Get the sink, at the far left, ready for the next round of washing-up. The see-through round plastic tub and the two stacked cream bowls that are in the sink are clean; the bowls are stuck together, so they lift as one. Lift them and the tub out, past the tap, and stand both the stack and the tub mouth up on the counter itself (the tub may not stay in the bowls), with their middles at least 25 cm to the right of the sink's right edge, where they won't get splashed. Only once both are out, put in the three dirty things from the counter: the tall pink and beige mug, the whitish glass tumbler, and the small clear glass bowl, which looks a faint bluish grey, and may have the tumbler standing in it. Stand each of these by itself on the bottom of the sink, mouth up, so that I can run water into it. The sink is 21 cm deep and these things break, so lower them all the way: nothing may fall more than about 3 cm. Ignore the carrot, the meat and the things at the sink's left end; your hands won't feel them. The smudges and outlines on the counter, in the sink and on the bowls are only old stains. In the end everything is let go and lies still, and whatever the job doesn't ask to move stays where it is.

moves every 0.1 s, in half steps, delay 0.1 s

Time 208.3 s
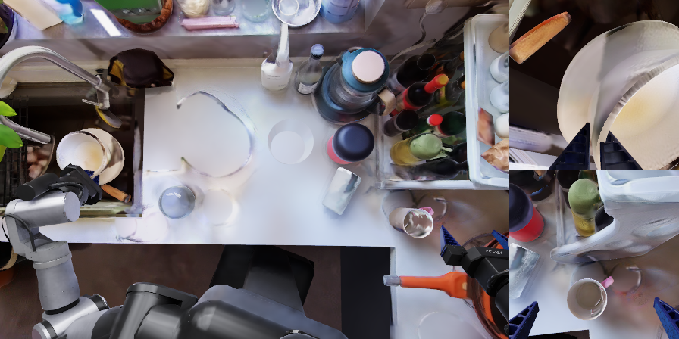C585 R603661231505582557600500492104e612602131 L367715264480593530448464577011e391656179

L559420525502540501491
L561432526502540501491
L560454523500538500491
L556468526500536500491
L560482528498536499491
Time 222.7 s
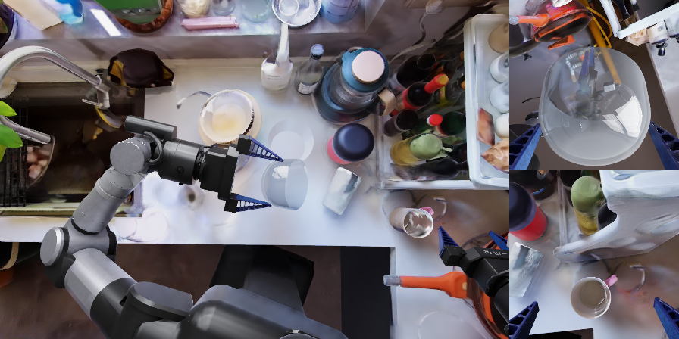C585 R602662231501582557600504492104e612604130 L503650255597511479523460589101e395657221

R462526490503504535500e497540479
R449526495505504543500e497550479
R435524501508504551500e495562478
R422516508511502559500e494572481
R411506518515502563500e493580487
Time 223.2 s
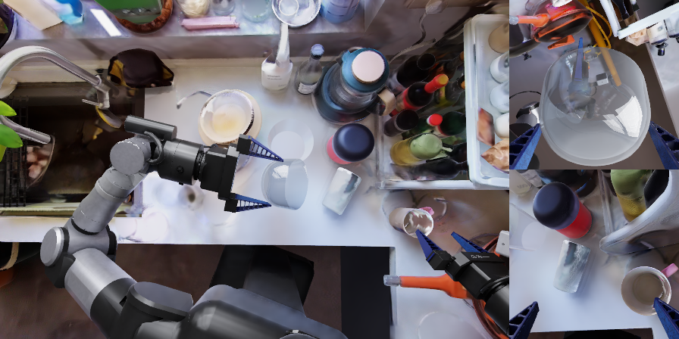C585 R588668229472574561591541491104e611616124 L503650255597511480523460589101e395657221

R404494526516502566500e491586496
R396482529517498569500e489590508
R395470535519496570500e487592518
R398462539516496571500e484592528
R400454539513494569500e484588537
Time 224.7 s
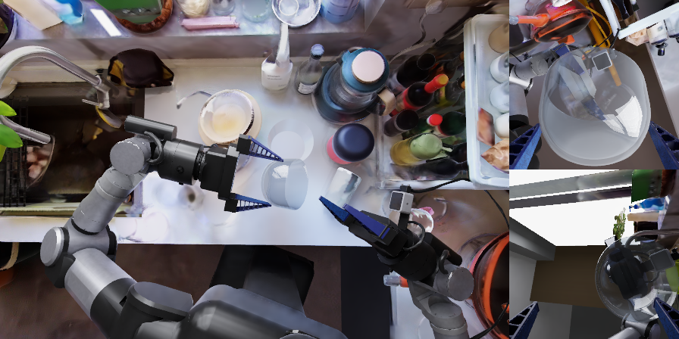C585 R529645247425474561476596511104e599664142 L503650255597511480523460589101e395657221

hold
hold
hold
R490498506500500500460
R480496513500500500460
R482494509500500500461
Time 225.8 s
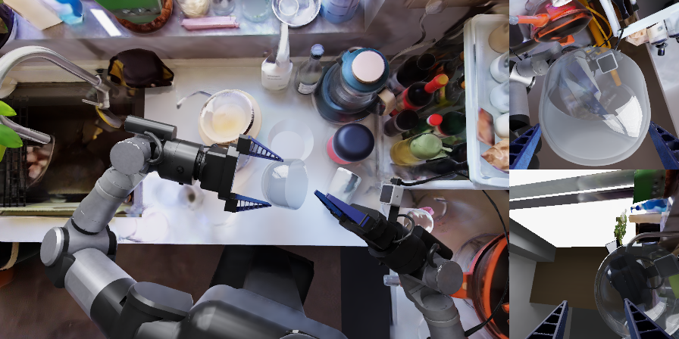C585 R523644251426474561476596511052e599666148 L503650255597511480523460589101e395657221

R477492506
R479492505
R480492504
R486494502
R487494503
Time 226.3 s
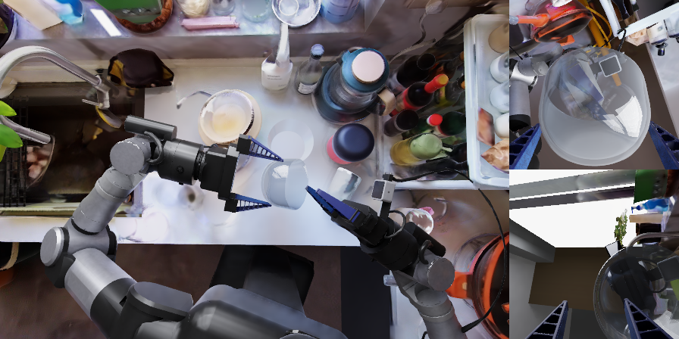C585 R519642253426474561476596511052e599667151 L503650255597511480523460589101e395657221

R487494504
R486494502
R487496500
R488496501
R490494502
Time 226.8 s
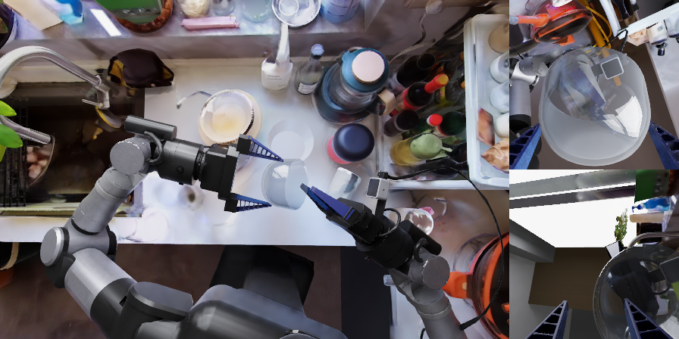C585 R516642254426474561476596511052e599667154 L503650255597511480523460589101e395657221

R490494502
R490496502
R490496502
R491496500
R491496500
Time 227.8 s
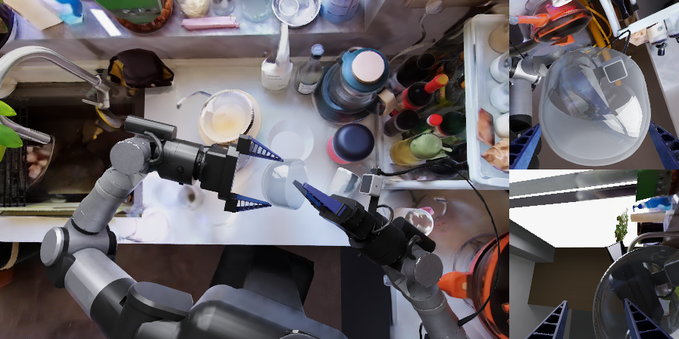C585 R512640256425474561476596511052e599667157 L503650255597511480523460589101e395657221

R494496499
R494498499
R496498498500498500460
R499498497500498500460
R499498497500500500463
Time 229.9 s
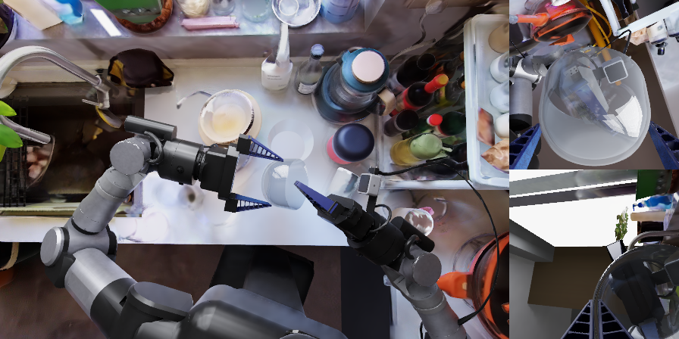C585 R511640256425474561476596511006e599667158 L503650255597511480523460589101e395657221

hold
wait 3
L498500499
L494498499
L467492504
L442486509
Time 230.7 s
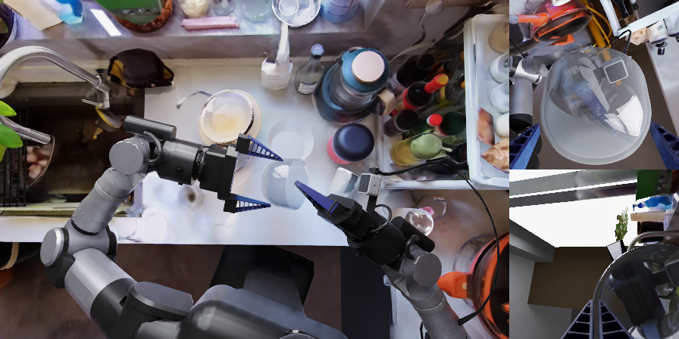C585 R511640256425474561476596511006e599667158 L502650255597511479523460589103e394656220

L430490514502498505500
L430494514504500509500
L431504513513504515500
L431514513518506522500
L433520514520508528500
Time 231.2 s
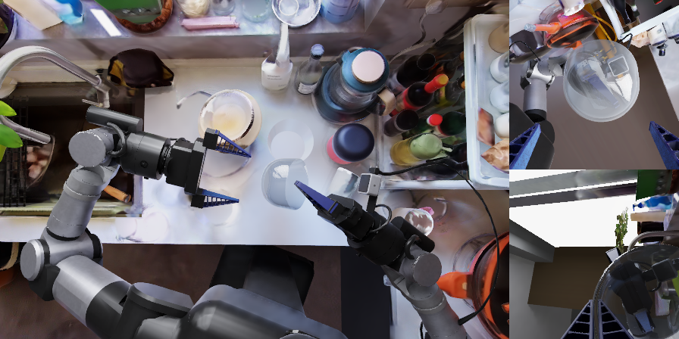C585 R511640256425474561476596511006e599667158 L485649257595520478529457585103e389649218

L434524516522510529500e490464515
L434526516523510529500e491464513
L434522516525510530500
L433524514524510532500
L434526512522508531500
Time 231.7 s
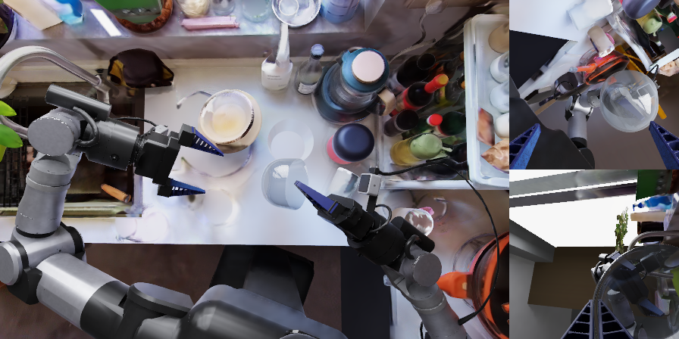C585 R511640256425474561476596511006e599667158 L469655260586546476547451573103e386640221

L436526513523510529500
L436526513525510530500
L437526511524510532500e486446488
L438526507522510531500e485444486
L437528509522510531500
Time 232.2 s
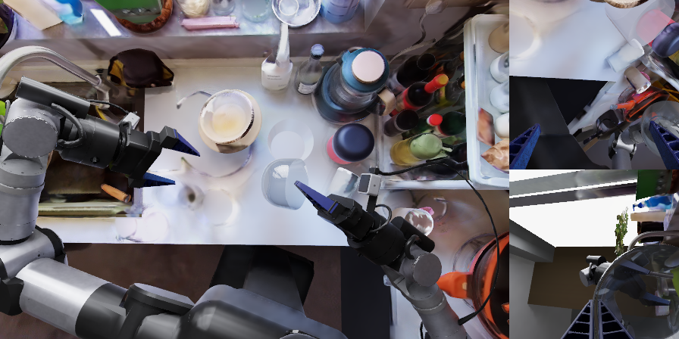C585 R511640256425474561476596511006e599667158 L451663264565575484568453556103e383628220

L440528508522510531500
L441526506522512531500
L440526504524512532500e490474475
L441526502524512532500e488476465
L439528496522512531500
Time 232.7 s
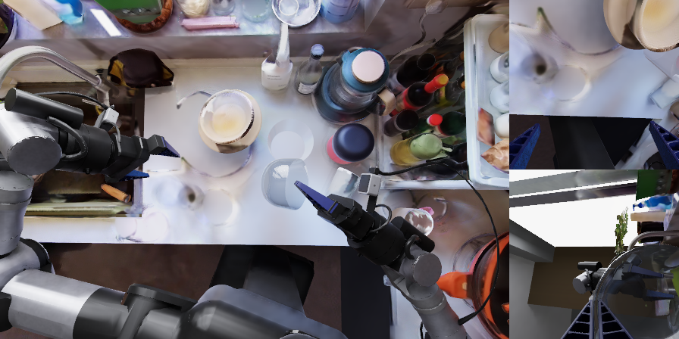C585 R511640256425474561476596511006e599667158 L434670266540592497585465540103e381623214

L441526493523512529500
L443526489523510529500e491498451
L445524488523510529500e491490446
L448524488520510528500
L467516490513508520500
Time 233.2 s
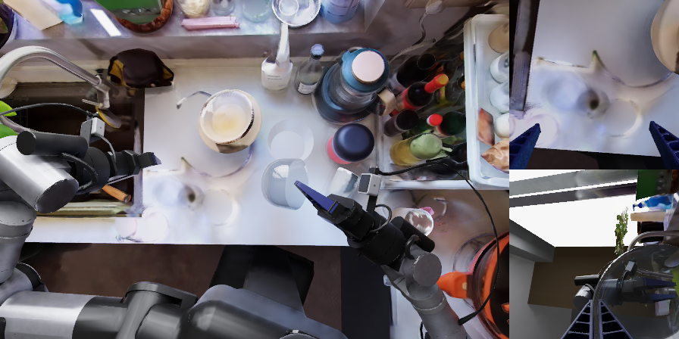C585 R511640256425474561476596511006e599667158 L420677266516598514594481527103e378622204

L475512492511506514500
L474512494511506514500e498488468
L479512494509506513500e498480468
L480508495507504513500
L487506496505504507500
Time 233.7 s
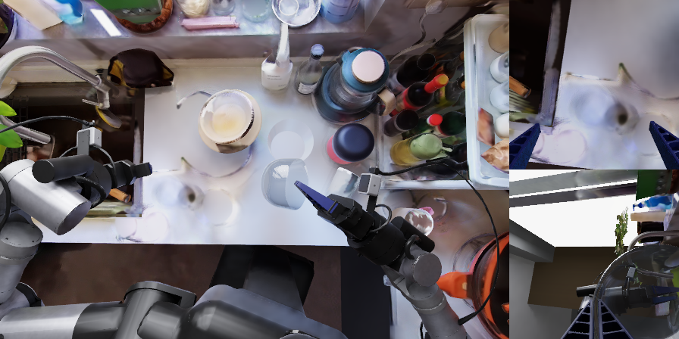C585 R511640256425474561476596511006e599667158 L411680264501597524598494520103e378622195

L490506497504504504500
L490506497505502507500
L488506496505502507500e500488482
L489506495505504507500e501488480
L490504497504502506500
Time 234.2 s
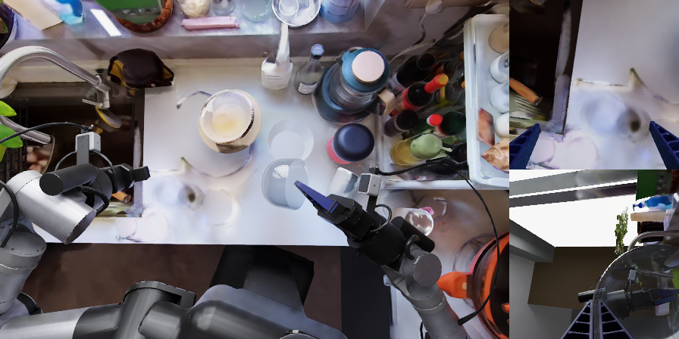C585 R511640256425474561476596511006e599667158 L408682263496596529598499518103e378622191

hold
hold
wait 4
R492502498503498499495e498502504
R470504494511492492495e495504520
R440512490520486483495e489506544
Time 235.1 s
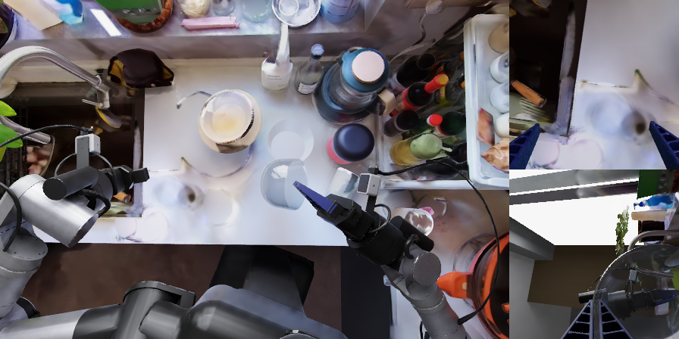C585 R510640255424474559477596513006e599667160 L407682263494595530599500517103e378622190

R411522482529480472495e483506565
R385534470538472463495e479502583
R368548459548466457495e471496599
R359570447556460450495e463486611
R361596438562454444495e455474616
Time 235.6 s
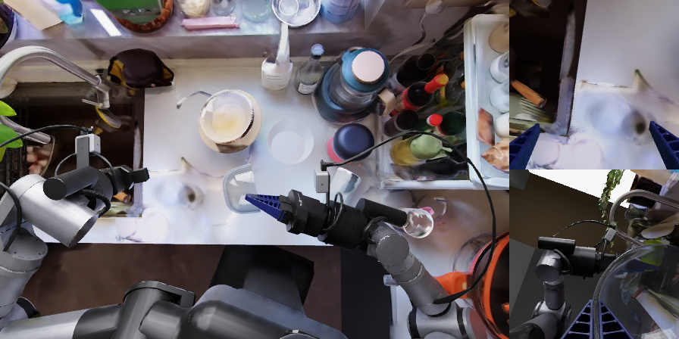C585 R482648247406485531500590544006e593667179 L407682263494595530599500517103e378621190

R376620431566450439495e448462617
R401642435569448434495e439450613
R432658448572446431495e435442604
R468662471572446431495e431436593
R502658496570450432495e432434578
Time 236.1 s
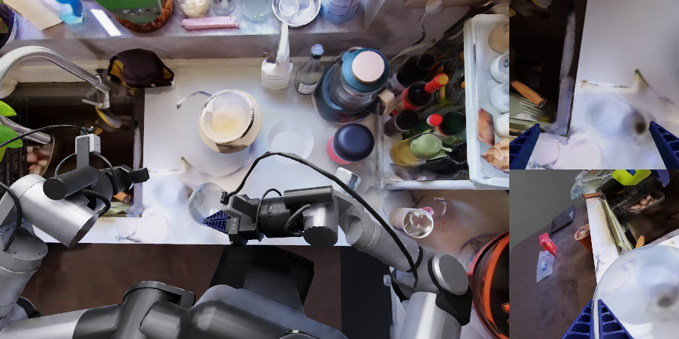C585 R457683231408537490506540591006e579656207 L407682263494595530599500517103e378621190

R527640522565454436495e435434564
R542614541558460442495e440440548
R547584550549468451495e449450535
R539554546538476465495e462464522
R526530533521486479495e479478512
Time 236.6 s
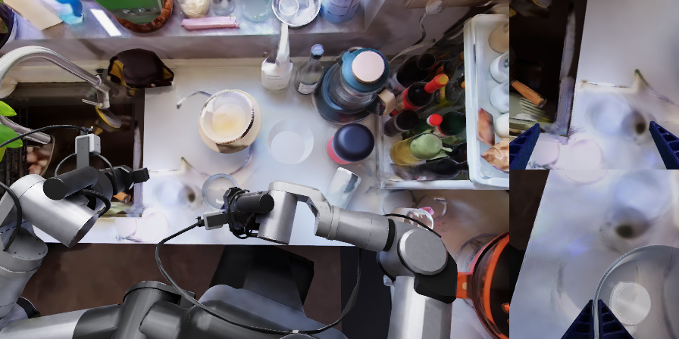C585 R463711236440580492480495598006e564642220 L407682263494595530599500517103e378621190

R512514517509496491495e491492504
R503504508
R503502504
hold
hold
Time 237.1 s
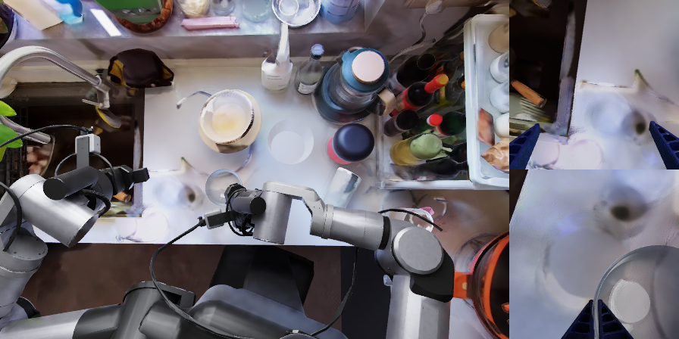C585 R466715240448586496473488596006e562639222 L407682263494595530599500517103e378621190

R500502504
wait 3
R500510500
R502520501
R502528501
R500528500
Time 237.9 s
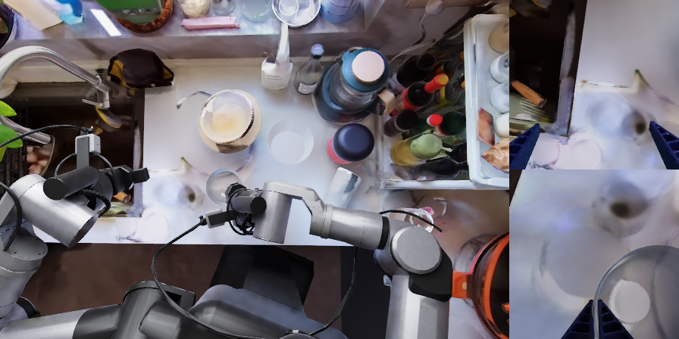C585 R467717241448586497473487596006e561640221 L407682263494595530599500517103e378621190

R498522499497500501540
R501516498499500502540
R501508498500500500530
R504506497498500499510e498494504
R502500496
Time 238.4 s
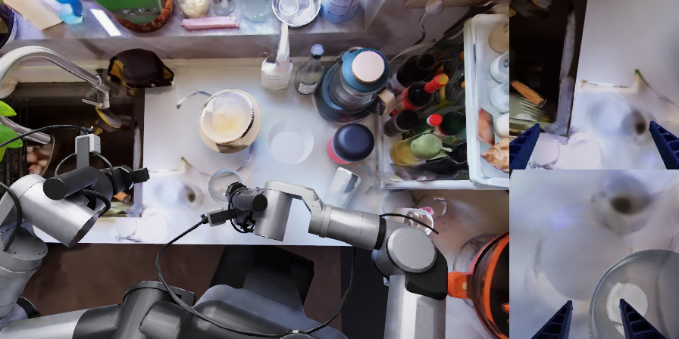C585 R466721241448585497473487596044e561642221 L407682263494595530599500517103e378621190

R505496498
R514468498
R521442495
R528422494
R536416487
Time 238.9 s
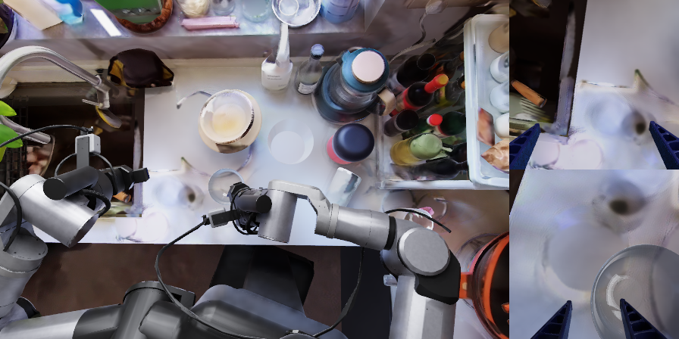C585 R469713241448585497474488596044e565637221 L407682263494595530599500517103e378621190

R547406481
R555402476
R555400474
R555402474
R552408477
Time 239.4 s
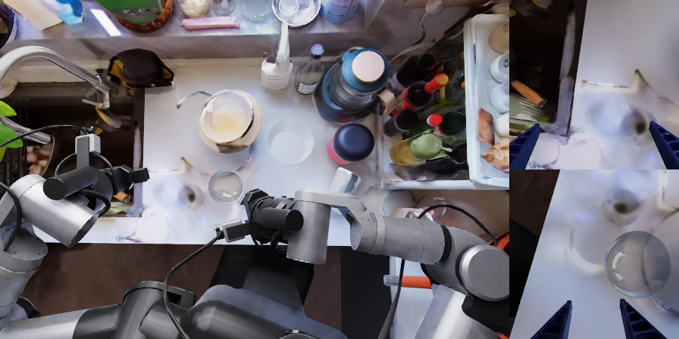C585 R482689236448585496474488596044e579624220 L407682263494595530599500517103e378621190

R550416480
R529452487
R508486497
R502502496
hold
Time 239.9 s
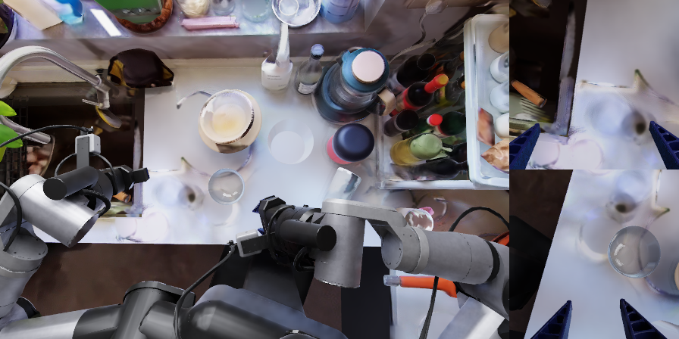C585 R490675233448585497474488596044e587616216 L407682263494595530599500517103e378621190

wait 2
Re499500502
R504504500499504497500e500500500
R510508503497510496500e501502498
R514512507496516496500e504504497
R521516508492520494500e506506496
R524520510492524494500e507508495
R530522512492530494500e510508494
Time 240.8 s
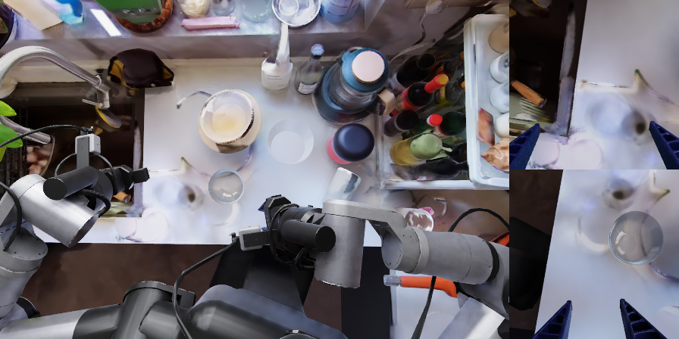C585 R493677234450587499483492598044e587616215 L407682263494595530599500517103e378621190

R532524512490532493500e510510494
R535526511488536492500e510510494
R538528512489540490500e510512494
R543530512489542490500e511512492
R545530513489544490500e512512490
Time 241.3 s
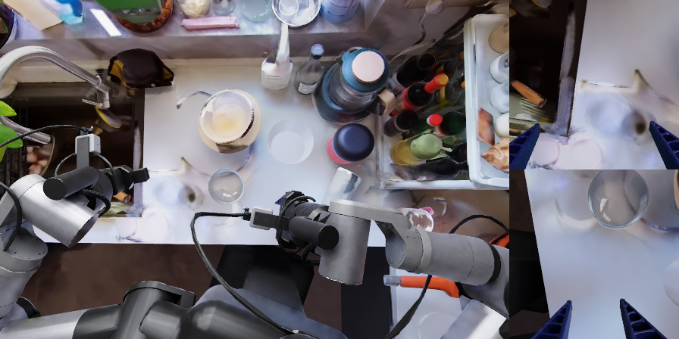C585 R502684238458591506519502598044e590619214 L407682263494595530599500517103e378621190

R547530512489548490500e513512491
R548530511491550491500e514514489
R551532510491552491500e515514487
R551532510493552492500e515514487
R551530510495552493500e515514487
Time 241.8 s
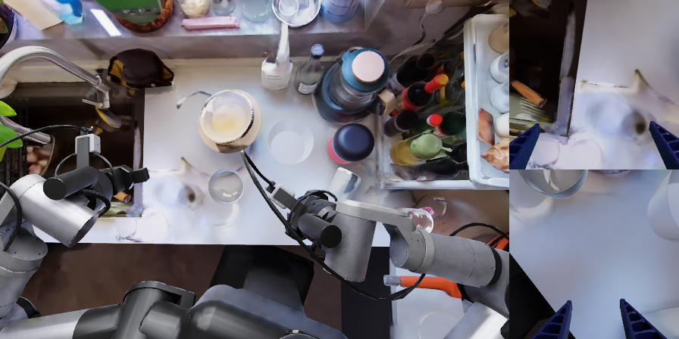C585 R515692241471595515562506579044e593622211 L407682263494595530599500517103e378621190

R553528506495554493500e513514487
R553526506495554493500e513514487
R551526505496554494500e513514487
R551526505498554495500e513512487
R551524501498550495500e513512487
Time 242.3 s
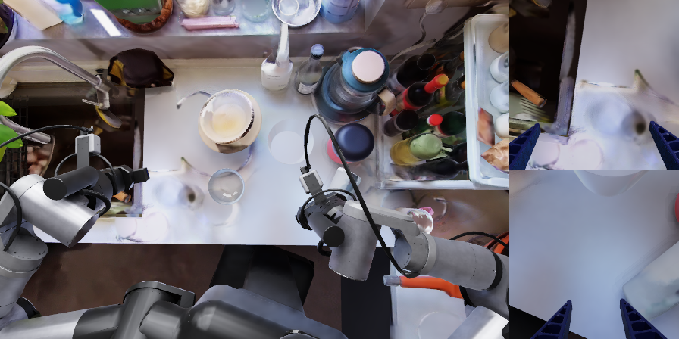C585 R528698244486597522592504538044e596625208 L407682263494595530599500517103e378621190

R549522500500550496500e513512487
R547520501502548496500e511512487
R543518499502546496500e511510487
R540516500502544496500e510510489
R538516499504538497500e510508489
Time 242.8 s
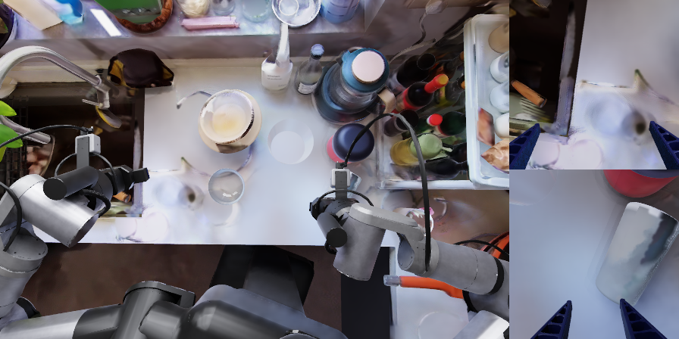C585 R540703244501597526600501494044e599628205 L407682263494595530599500517103e378621190

R537514498504536497500e510508489
R531512495504532497500e507508490
R525510499503528499500e506506492
R523508498503524499500e506506492
R521506499503520499500e505504494
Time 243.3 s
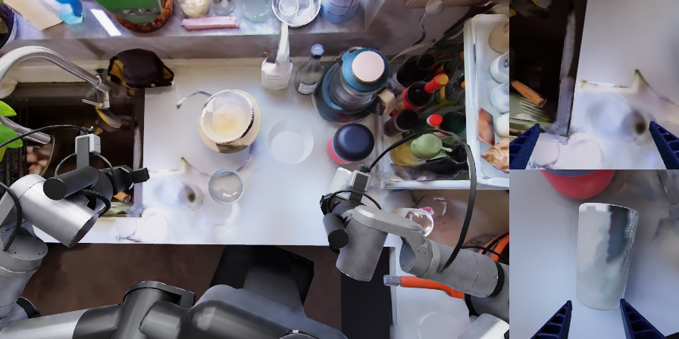C585 R548706244510596527594500465044e600629203 L407682263494595530599500517103e378621190

R514506498503514499500e504504496
R507504499503508499500e502502496
R504502497e501502498
hold
hold
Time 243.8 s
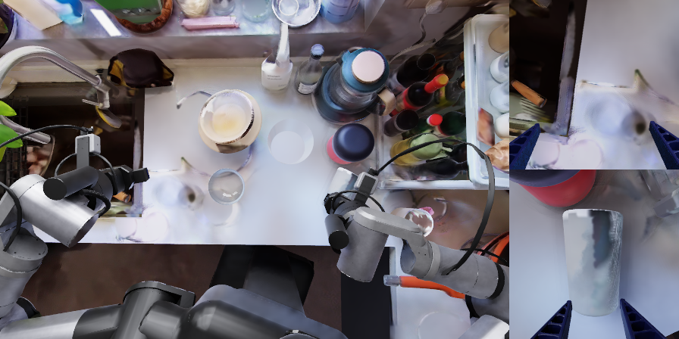C585 R550706244513595528590500457044e601630203 L407682263494595530599500517103e378622190

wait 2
L504502500499504497500e500504500
L517510502497512496500e499512506
L535520506498524495500e501522516
L553526511497536492500e502530523
L568530512496546489500e502536532
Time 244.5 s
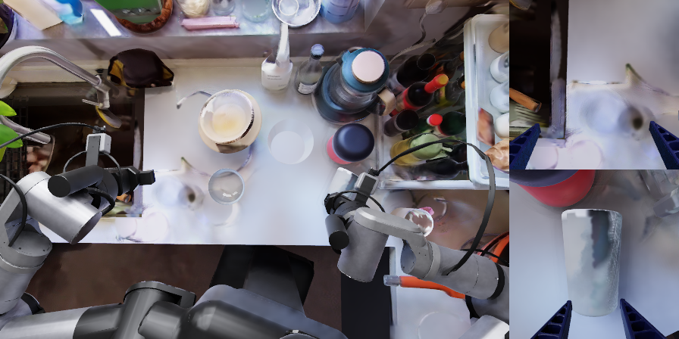C585 R551707244514595528590500456044e601630202 L412685264501596529600498503103e378624192

L579534512498554490500e505538540
L589534511500560491500e507540544
L592530508500564491500e509538549
L593526506503564490500e513536551
L589522504504562491500e514532547
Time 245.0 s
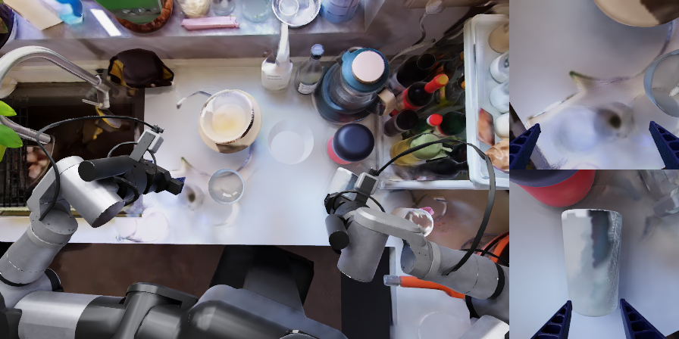C585 R551707244514595528590500456044e601630202 L431693266520595522590492456103e379633201

L582520501506558492500e515528546
L572514500507552495500e515522541
L559512498506544496500e513516536
L543506499504534496500e511510528
L525504499504518497500e507506517
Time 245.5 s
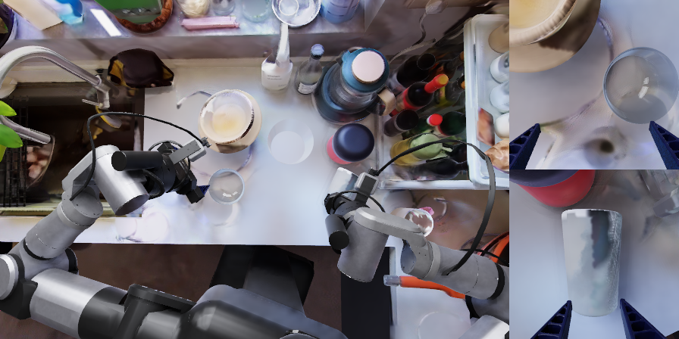C585 R551707244514595528590500456044e601630202 L452698265535593512554491416103e383639212

L511502501501506498500e503502508
L504500502
hold
hold
hold
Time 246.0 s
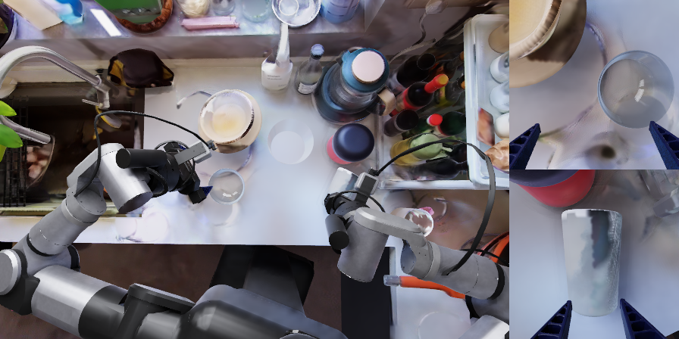C585 R551707244514595528590500456044e601630202 L454698265537592511549491413103e384640214

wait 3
L511518501500500500460
L521538502500500500460
L525548499500500500461
L526550497500500500480
L523554498500500500492
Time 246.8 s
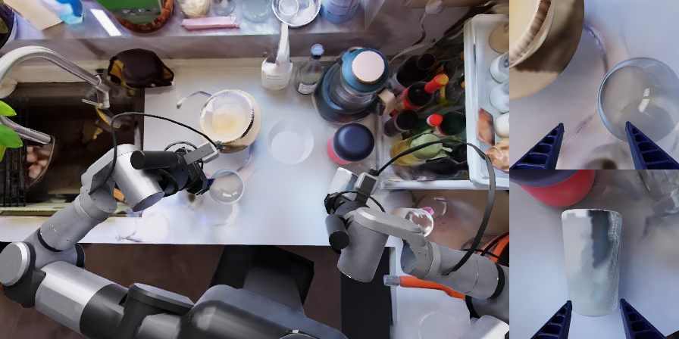C585 R551707244514595528590500456044e601630202 L457706266536592512549492413056e386643216

L522560500
L519560498
L514554498
L507532499
L505518498
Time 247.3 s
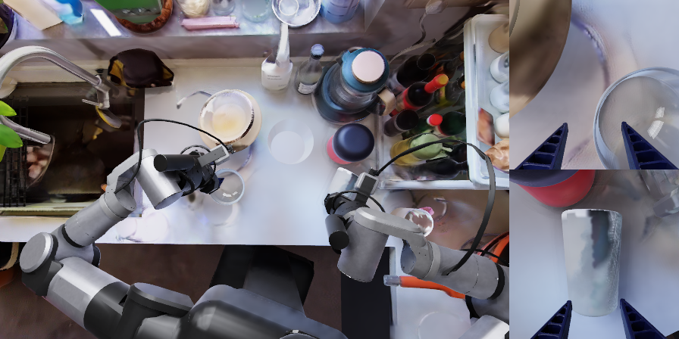C585 R551707244514595528590500456044e601630202 L462719266536593512549492413052e389651216

L506516501
L504512500498500499460
L502504501498500499460
L502500501500500500463
L501500498500500500482
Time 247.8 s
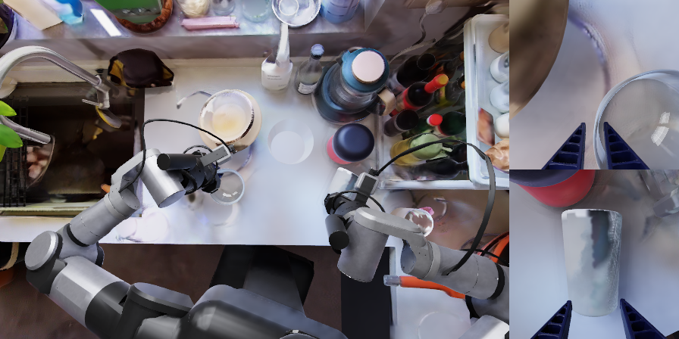C585 R551707244514595528590500456044e601630202 L462722266536593511549491413012e390652216

hold
hold
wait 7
L500486500
L500472500
L503456504
